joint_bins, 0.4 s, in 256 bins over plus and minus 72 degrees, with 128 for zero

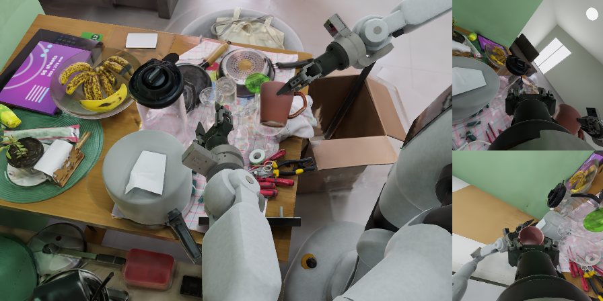R joints -15 12 -54 126 123 -6 -15, 387 -39 323, 44 88 -16, 33 -33 -88, 80. L joints 140 21 -75 -121 -130 -8 -1, 504 68 297, 63 -68 -38, -32 -67 67, 64. Camera 178 520 1040, 27 -44 -85, -86 -52 0

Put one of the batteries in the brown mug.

132 126 128 138 108 122 144 156 123 137 128 126 124 131 103 121
